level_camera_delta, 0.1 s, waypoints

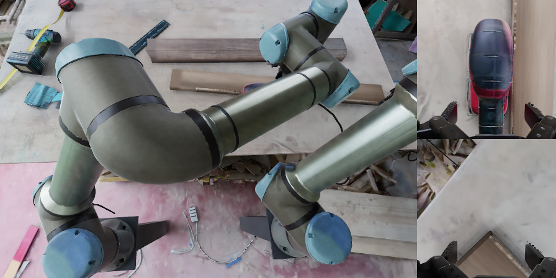R 766 716 458, 0 100 0, -76 0 -65, 88. L 271 615 428, -1 100 0, 7 0 100, 87. Camera 758, 2 94 35, 100 -2 0

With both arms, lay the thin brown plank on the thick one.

R500501499500500500500 L501489501500501499501
